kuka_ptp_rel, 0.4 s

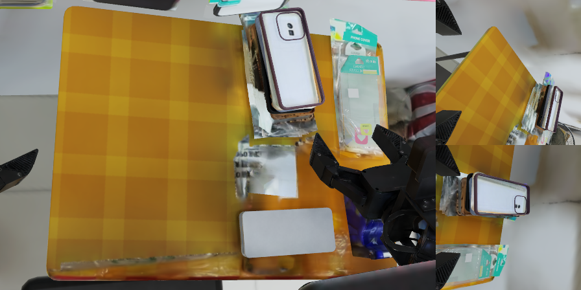R joints 51 -67 -9 -152 -67 17 -47, 334 -229 134, 77 10 -63, 12 -99 0, 99. L joints 35 44 28 -136 23 37 -51, 344 246 139, 45 -65 -62, -82 -57 0, 98. Camera 154 194 903, 19 -27 -94, -6 -96 27

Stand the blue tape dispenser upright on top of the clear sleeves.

R: PTP_REL {A1 19.61, A2 8.64, A3 -11.23, A4 -2.19, A5 9.83, A6 -2.48, A7 8.54}
R: GRIP(92.3)
L: GRIP(98.3)
